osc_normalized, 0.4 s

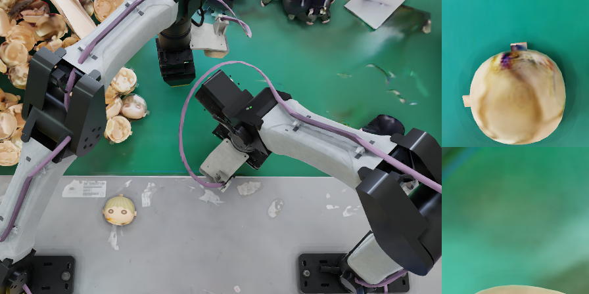R 245 -102 20, 18 -3 -98, 62 78 9, 51. L 410 28 25, 0 1 -100, -99 -17 0, 69. Camera -7 -8 849, 28 -6 -96, -1 -100 6

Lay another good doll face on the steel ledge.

[-0.004, 0.006, 0.131, 0.293, -0.048, -0.165, 0.14, 0.000, 0.000, 0.000, 0.000, 0.000, 0.000, -0.48]
